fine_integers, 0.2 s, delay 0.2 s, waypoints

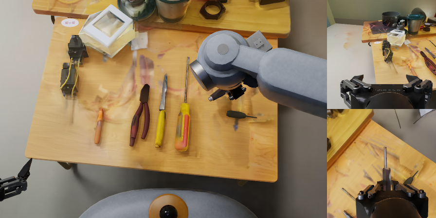R 478 -153 65, 22 -17 -96, -83 -55 -10, 20. L 304 329 153, 79 -21 -57, -27 -96 -3, 102. Camera 98 10 979, 34 -1 -94, -2 -100 0
47831,-15261,6459,26970,-14717,4282,2021,30429,32889,15318,26703,-3911,14009,10180

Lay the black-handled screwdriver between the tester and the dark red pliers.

46767,-11460,6579,28113,-13157,4090,99,30429,32889,15318,26703,-3911,14009,10180
